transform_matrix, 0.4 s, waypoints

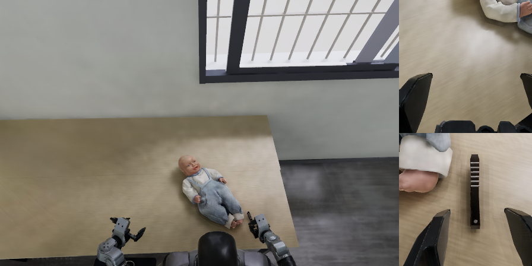R 200 -211 37, 60 23 -77, 35 -94 0, 50. L 162 337 183, 69 -42 -58, -47 -88 7, 81. Camera -82 45 1227, 57 2 -82, 1 -100 -1
right matrix: 0.720 0.349 0.600 0.200 0.266 -0.937 0.226 -0.211 0.641 -0.004 -0.768 0.037; gripper: 0.050
left matrix: 0.542 -0.474 0.694 0.162 -0.229 -0.878 -0.421 0.337 0.809 0.069 -0.584 0.183; gripper: 0.081

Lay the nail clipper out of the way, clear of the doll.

right matrix: 0.726 0.352 0.591 0.201 0.266 -0.936 0.230 -0.209 0.635 -0.010 -0.773 0.012; gripper: 0.046
